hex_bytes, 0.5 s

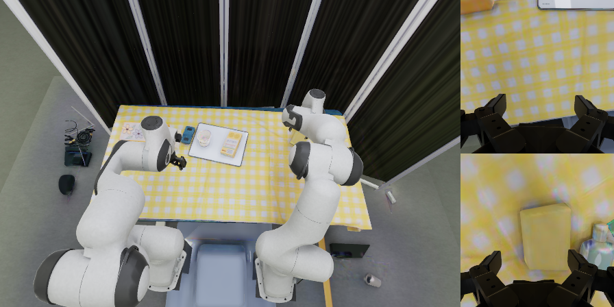R 394 1163 734, 0 100 0, 85 0 -53, 85. L -242 994 457, 0 100 0, 97 0 -22, 85. Camera 1232, 1 89 46, 100 -2 0

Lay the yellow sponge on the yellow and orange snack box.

8908AC80380D7FC815011800800800800800800000
